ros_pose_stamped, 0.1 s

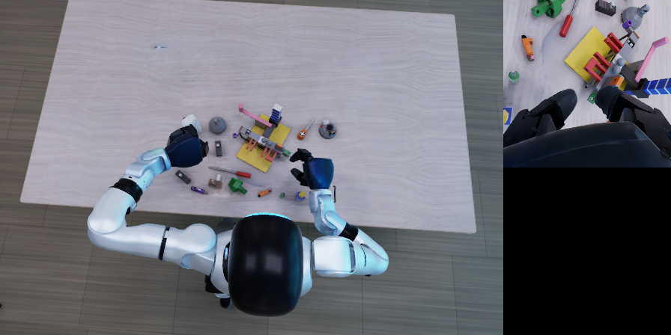R 246 -93 130, 32 55 -77, 88 14 46, 19, tips -16 77 126, -15 102 124, -51 51 53. L 295 213 187, 71 17 -68, 4 -98 -20, 26, tips 2 66 126, 3 99 132, 43 43 56. Camera 31 27 996, 23 1 -97, 3 -100 0
right_pose: {position: {x: 0.2458, y: -0.0927, z: 0.1299}, orientation: {x: -0.564, y: -0.754, z: -0.335, w: 0.039}}
right_gripper: {position: 0.0191}
right_thumb: {thumb_x: -0.0163, thumb_y: 0.0768, thumb_z: 0.1261}
right_index: {index_x: -0.0149, index_y: 0.1023, index_z: 0.1244}
right_middle: {middle_x: -0.0513, middle_y: 0.0509, middle_z: 0.0534}
left_pose: {position: {x: 0.2954, y: 0.2127, z: 0.1874}, orientation: {x: -0.917, y: 0.023, z: -0.385, w: 0.102}}
left_gripper: {position: 0.0261}
left_thumb: {thumb_x: 0.0025, thumb_y: 0.0656, thumb_z: 0.1262}
left_index: {index_x: 0.0033, index_y: 0.0986, index_z: 0.1316}
left_middle: {middle_x: 0.0427, middle_y: 0.0425, middle_z: 0.0564}

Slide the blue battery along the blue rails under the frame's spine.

right_pose: {position: {x: 0.2348, y: -0.0976, z: 0.1374}, orientation: {x: -0.504, y: -0.807, z: -0.308, w: -0.023}}
right_gripper: {position: 0.0287}
right_thumb: {thumb_x: -0.0164, thumb_y: 0.0765, thumb_z: 0.1262}
left_pose: {position: {x: 0.2954, y: 0.2128, z: 0.1873}, orientation: {x: -0.917, y: 0.023, z: -0.385, w: 0.102}}
left_gripper: {position: 0.0320}
left_index: {index_x: 0.0032, index_y: 0.0983, index_z: 0.1315}
